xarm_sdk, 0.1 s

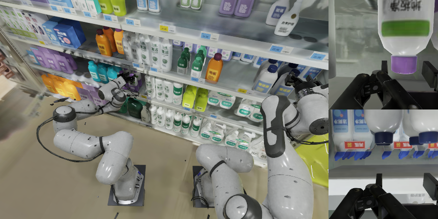R 306 -594 577, 93 -32 -21, 32 95 0, 65. L 742 305 184, 87 -43 -26, 45 89 1, 58. Camera -315 10 1140, 60 2 -80, 2 -100 -1
right.set_servo_cartesian([306.4, -593.9, 576.7, 178.9, 78.1, 160.1])
right.set_gripper_position(625)
left.set_servo_cartesian([741.8, 305.1, 183.8, 177.9, 75.0, 151.5])
left.set_gripper_position(553)

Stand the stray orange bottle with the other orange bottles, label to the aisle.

right.set_servo_cartesian([306.3, -593.9, 576.8, 179.0, 78.1, 160.2])
right.set_gripper_position(627)
left.set_servo_cartesian([708.9, 314.0, 200.8, 179.6, 74.2, 152.5])
left.set_gripper_position(552)
